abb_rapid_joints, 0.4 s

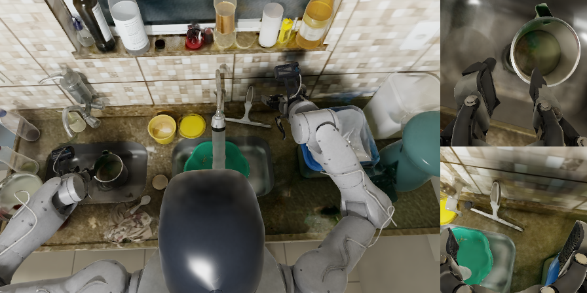R joints -17 -42 54 -109 -36 31 81, 556 -235 451, 80 15 -58, 17 -99 -1, 121. L joints 21 5 -8 -116 -12 35 -27, 405 472 194, 55 15 -82, 30 -95 3, 35. Camera 31 -20 1247, 40 -2 -92, -4 -100 0
T_ROB_R: MoveAbsJ [-17.1,-42.1,54.4,-109.2,-35.7,31.3,81.3], vmax, fine, tool0;
T_ROB_R: g_MoveTo 120.6;
T_ROB_L: MoveAbsJ [21.3,5.0,-7.9,-116.2,-12.1,35.1,-26.8], vmax, fine, tool0;
T_ROB_L: g_MoveTo 35.1;

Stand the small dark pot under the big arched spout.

T_ROB_L: MoveAbsJ [20.5,7.3,-8.7,-119.0,-12.3,35.8,-27.8], vmax, fine, tool0;
T_ROB_L: g_MoveTo 35.6;
